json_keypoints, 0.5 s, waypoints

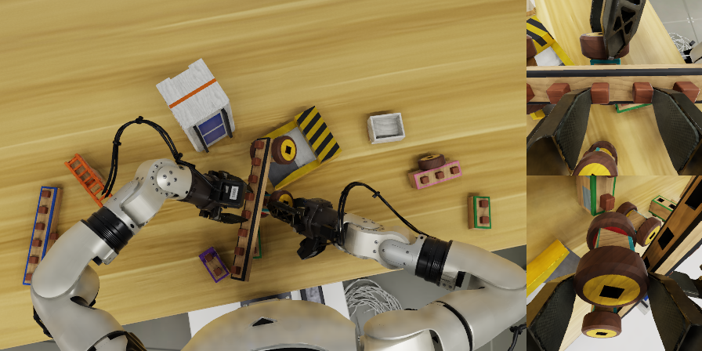R 223 -64 110, 50 61 -62, -6 74 67, 51. L 231 2 134, -26 -65 -72, -93 35 2, 45. Camera 126 -11 894, 19 -4 -98, -18 -98 0
{"right": {"points": [162.9, -136.4, 184.7, 224.8, -90.0, 86.3, 220.3, -37.3, 134.2]}, "left": {"points": [262.3, 79.5, 220.1, 200.6, 13.3, 134.8, 261.7, -9.9, 133.6]}}

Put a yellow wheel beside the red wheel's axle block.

{"right": {"points": [164.7, -135.2, 187.9, 225.5, -73.5, 103.4, 223.5, -50.6, 124.5]}, "left": {"points": [262.3, 79.4, 220.1, 221.8, 5.3, 134.3, 240.5, -1.8, 133.9]}}
